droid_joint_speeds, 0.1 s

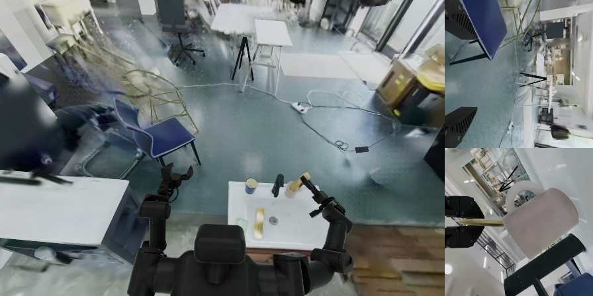R joints -21 -50 -7 -49 121 -25 -56, 587 -521 131, 89 46 -1, -37 73 57, 12. L joints -13 11 8 -134 12 67 -9, 591 235 218, 95 -15 -27, -15 -99 1, 108. Camera -101 -2 1152, 67 0 -75, 4 -100 3

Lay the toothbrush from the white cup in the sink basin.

[0.00, -0.12, -0.07, -0.16, -0.08, -0.21, 0.08, 1.00, 0.00, 0.00, 0.00, 0.00, 0.00, 0.00, 0.00, 0.00]
